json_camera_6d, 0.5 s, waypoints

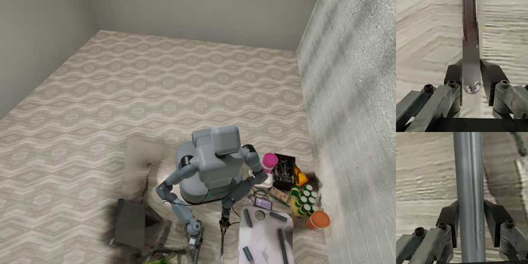R 5 937 1673, 12 77 62, -96 -8 28, 28. L 216 874 1737, -9 98 19, -99 -11 8, 19. Camera 1915, 0 -62 -78
{"right": {"position": [0.005, 0.937, 1.673], "rotation": [-0.263, 0.631, -0.730, -0.958, -0.077, 0.277], "gripper": 0.028}, "left": {"position": [0.216, 0.874, 1.737], "rotation": [-0.103, 0.177, -0.979, -0.990, -0.110, 0.084], "gripper": 0.019}}

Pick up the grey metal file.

{"right": {"position": [0.008, 0.906, 1.632], "rotation": [-0.207, 0.598, -0.774, -0.972, -0.036, 0.232], "gripper": 0.000}, "left": {"position": [0.209, 0.828, 1.639], "rotation": [-0.107, 0.188, -0.976, -0.990, -0.114, 0.087], "gripper": 0.000}}
